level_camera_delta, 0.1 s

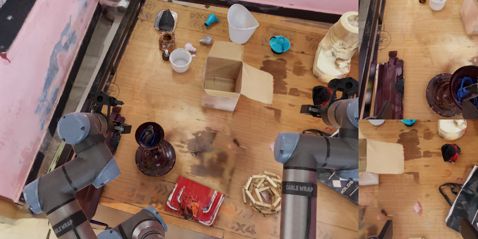R 452 892 444, 10 89 44, 97 1 -25, 87. L -222 953 438, 11 89 44, 97 0 -23, 87. Camera 1363, 0 90 43, 100 0 0

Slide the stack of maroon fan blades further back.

R512498427502501498501
